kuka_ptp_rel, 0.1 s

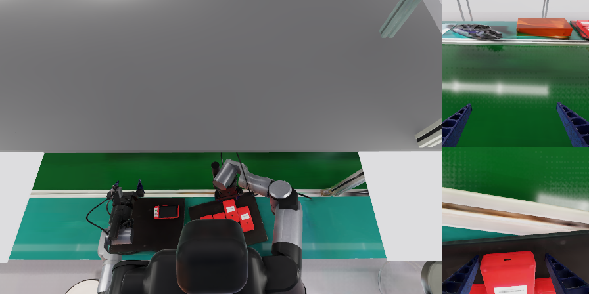R joints -75 -31 82 -72 -82 75 -40, 346 -99 21, -10 -4 -99, 16 -99 2, 76. L joints 14 30 4 -102 24 6 82, 436 399 118, 96 4 -26, 4 -100 0, 103. Camera 58 -42 1281, 43 -2 -90, -4 -100 0

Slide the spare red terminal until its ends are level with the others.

R: PTP_REL {A1 0.26, A2 -1.68, A3 0.96, A4 -4.25, A5 5.02, A6 -2.45, A7 4.43}
R: GRIP(72.0)
